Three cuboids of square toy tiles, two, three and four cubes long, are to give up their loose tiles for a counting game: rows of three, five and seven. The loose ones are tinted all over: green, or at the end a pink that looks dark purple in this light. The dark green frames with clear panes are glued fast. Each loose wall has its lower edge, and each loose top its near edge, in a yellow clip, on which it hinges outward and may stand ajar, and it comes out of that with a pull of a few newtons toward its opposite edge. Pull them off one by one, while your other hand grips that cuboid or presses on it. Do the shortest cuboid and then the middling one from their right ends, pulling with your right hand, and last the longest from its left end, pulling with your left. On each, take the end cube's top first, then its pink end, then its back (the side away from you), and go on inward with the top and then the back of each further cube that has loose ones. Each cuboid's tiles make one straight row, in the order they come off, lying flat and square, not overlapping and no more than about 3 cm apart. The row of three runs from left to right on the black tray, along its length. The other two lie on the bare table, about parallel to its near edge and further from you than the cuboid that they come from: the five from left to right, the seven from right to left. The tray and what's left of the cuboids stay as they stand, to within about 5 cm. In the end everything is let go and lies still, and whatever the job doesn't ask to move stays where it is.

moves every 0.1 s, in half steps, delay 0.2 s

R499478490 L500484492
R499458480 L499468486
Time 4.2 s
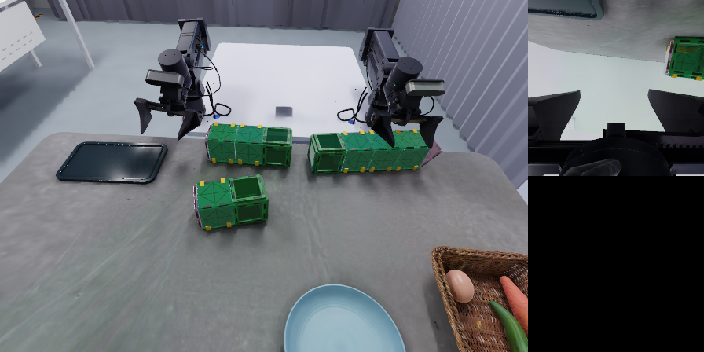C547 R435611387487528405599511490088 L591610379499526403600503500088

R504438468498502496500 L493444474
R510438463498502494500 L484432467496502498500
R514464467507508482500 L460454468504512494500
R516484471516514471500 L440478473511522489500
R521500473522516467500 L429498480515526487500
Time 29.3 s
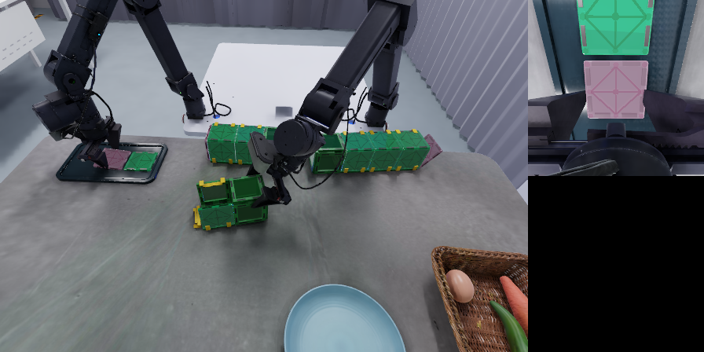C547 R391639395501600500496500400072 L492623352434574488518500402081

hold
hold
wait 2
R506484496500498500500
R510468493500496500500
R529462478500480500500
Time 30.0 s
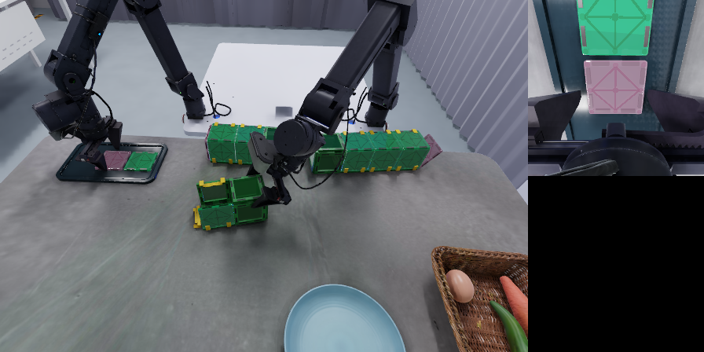C547 R392639395501600500496500400087 L492623352434574488518500402081

R546466468500468500500
R558472461502458502500
R556472461500458502500
R554474461500458504500
R554474461500458504500
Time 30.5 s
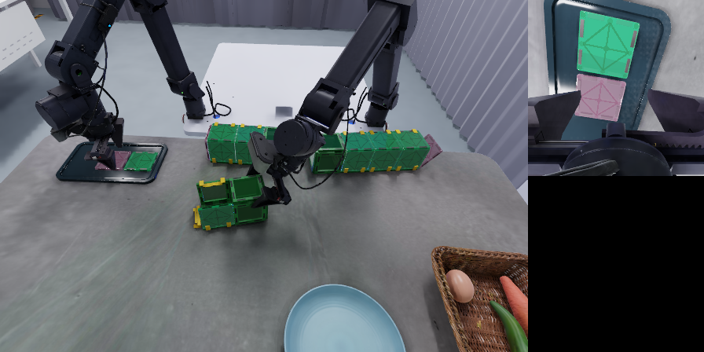C547 R402631388501600500517499402087 L492623352434574488518500402081

R554472461500456504500
R552472461500458502500
R554474461500458502500
R554476461502458502500
R554476461502456504500
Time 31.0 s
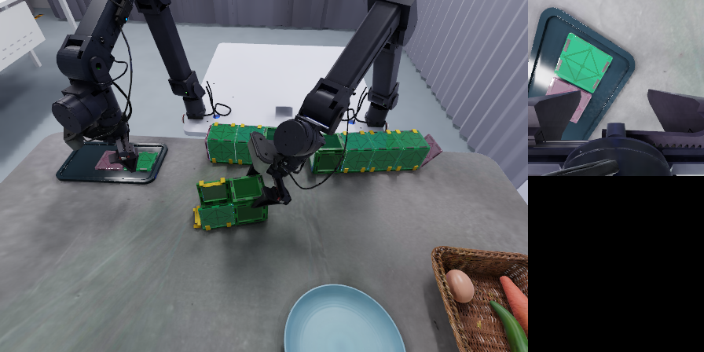C547 R415624378501600499549499413087 L492623352434574488518500402081

R554476461500456504500
R556478461500456502500
R554478461500458502500
R554476461500458502500
R554476461500458502500
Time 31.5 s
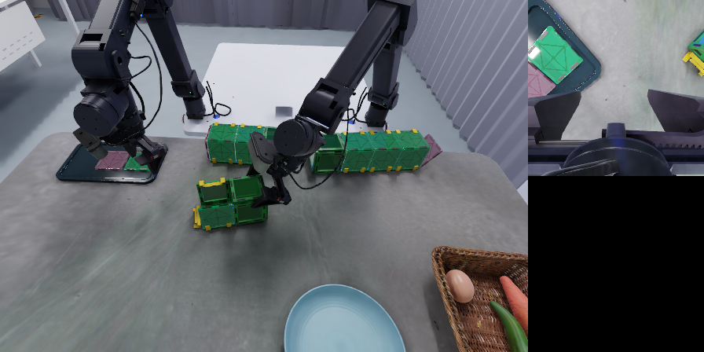C547 R428619369500600498574499433087 L492623352434574488518500402081

R556480461500456504500
R556484461500456504500
R556492461500456502500
R554498459500456502500
R556502459500456502500
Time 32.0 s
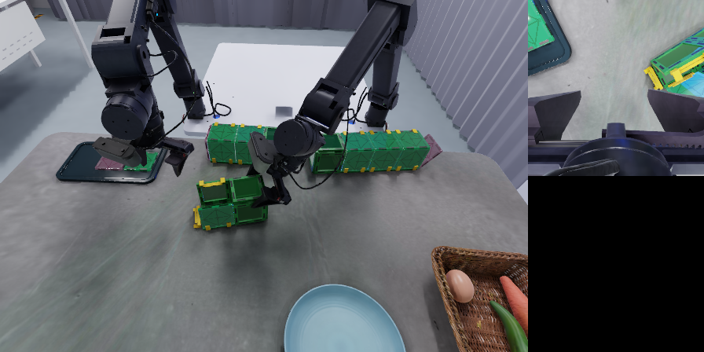C547 R444613359500600497593499464087 L492623352434574488518500402081

R556502459500456502500
R556504459500456502500
R556504459500456502500
R554512461500458500500
R550518463500458500500
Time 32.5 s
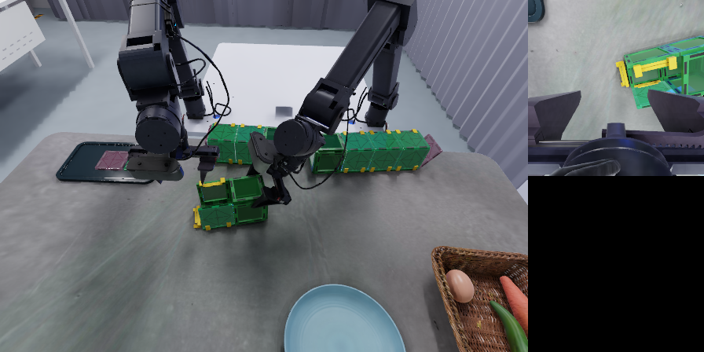C547 R457613349501600496600499498087 L492623352434574488518500402081

R533544472500474500500
R517568481500488500500
R507552486
R510534459
R513526435
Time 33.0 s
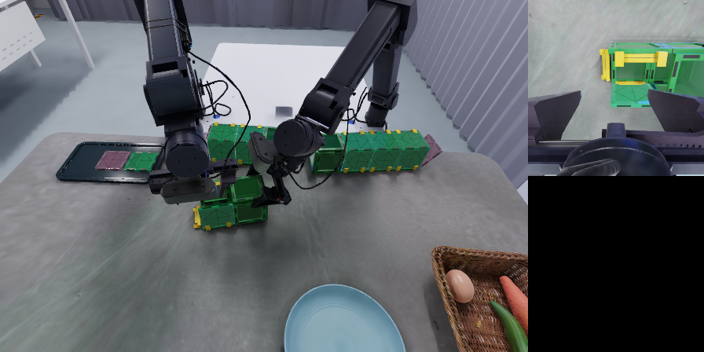C547 R465621343501600497598500519087 L492623352434574488518500402081

R509524449
R510534457
R513538449498500498500
R514540453
R517542473
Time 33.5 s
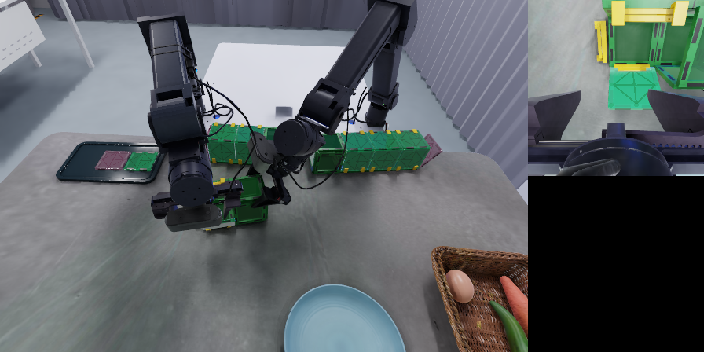C547 R468626332501600496598500519087 L492623352434574488518500402081

R519538485
R521538487
R519530489
R520520491
R520514495
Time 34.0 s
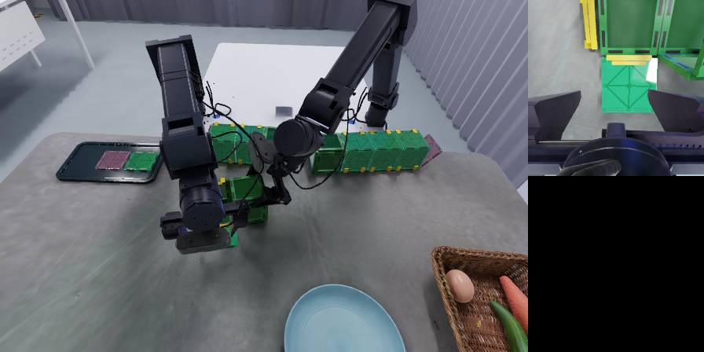C547 R471634328501600496598500520087 L492623352434574488518500402081

R522512497
R520512497
R512518497
R508522496
R506524496
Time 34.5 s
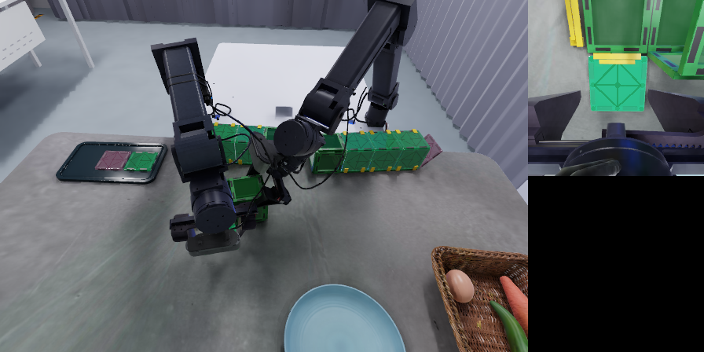C547 R475635328501600495598500520087 L492623352434574488518500402081

R504520496
R504516496
R504510496
R504510496
R504510496
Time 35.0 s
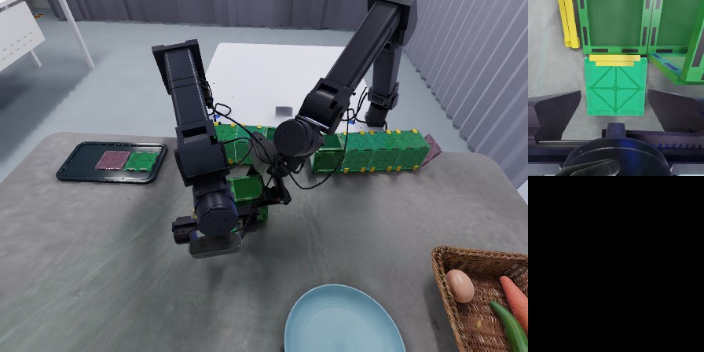C547 R476638328501600495598500520087 L492623352434574488518500402081

R502508496
R502506496
R502504498
hold
hold
hold
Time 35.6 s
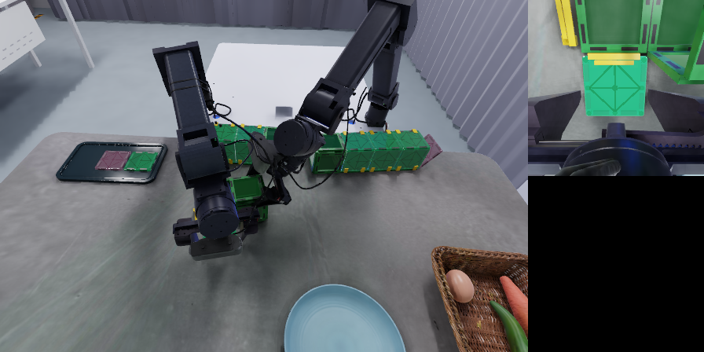C547 R476639327501600495598500519087 L492623352434574488518500402081

hold
R500500502500500500463
R500500500498500500463
R500498500498500500476
R502498500500500498480
